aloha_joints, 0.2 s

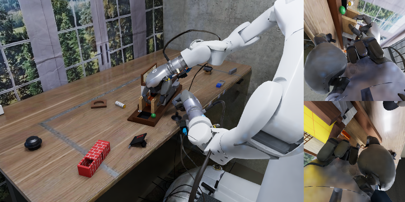R joints -9 -23 -88 -114 -51 -50 42, 442 150 68, 4 -1 -100, -98 -19 -3, 27, tips -69 -142 229, -66 -177 228, -38 -144 129, -10 -143 128, 2 -156 117. L joints 83 68 38 -115 101 33 35, 340 138 54, 82 -9 -56, 39 -62 68, 71, tips -75 123 224, -75 208 224, -30 148 125, -9 148 127, 6 160 114. Camera -58 863 550, 51 -71 -48, -81 -58 0
[1.447, 1.193, 0.671, -2.004, 1.762, 0.580, 0.603, 0.75, -0.075, 0.123, 0.224, -0.075, 0.208, 0.224, -0.030, 0.148, 0.125, -0.009, 0.148, 0.127, 0.006, 0.160, 0.114, -0.149, -0.394, -1.540, -1.986, -0.888, -0.880, 0.725, 0.28, -0.069, -0.142, 0.229, -0.066, -0.177, 0.228, -0.038, -0.144, 0.129, -0.010, -0.143, 0.128, 0.002, -0.156, 0.117]

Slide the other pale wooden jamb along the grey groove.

[1.447, 1.193, 0.671, -2.004, 1.762, 0.580, 0.603, 0.78, -0.075, 0.123, 0.224, -0.074, 0.207, 0.224, -0.030, 0.148, 0.125, -0.009, 0.148, 0.127, 0.006, 0.160, 0.114, -0.146, -0.390, -1.538, -1.987, -0.887, -0.877, 0.722, 0.31, -0.068, -0.142, 0.229, -0.066, -0.176, 0.228, -0.038, -0.144, 0.129, -0.010, -0.143, 0.128, 0.002, -0.156, 0.117]
